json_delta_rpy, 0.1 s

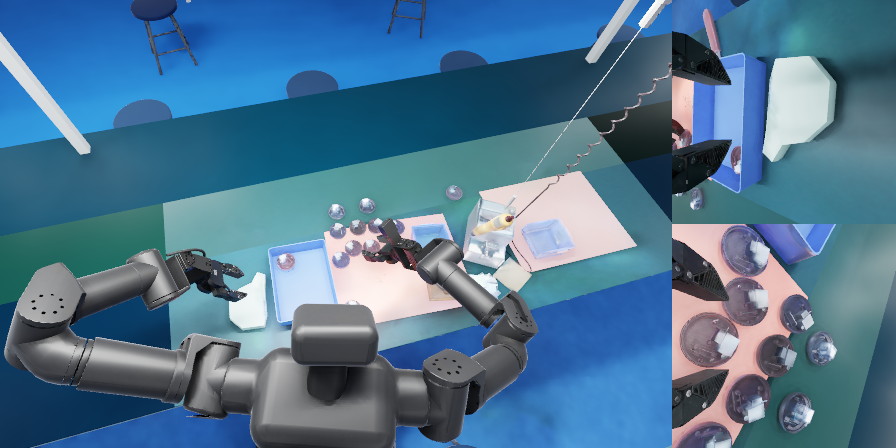R 545 -115 38, 45 52 -73, 76 -65 1, 74. L 306 286 164, 17 -47 -86, 94 35 0, 61. Camera -90 -11 1272, 50 2 -87, 8 -100 2

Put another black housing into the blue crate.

{"right": {"position": {"x": 0.9, "y": -0.2, "z": -2.6}, "grip": 0.68}, "left": {"grip": 0.56}}
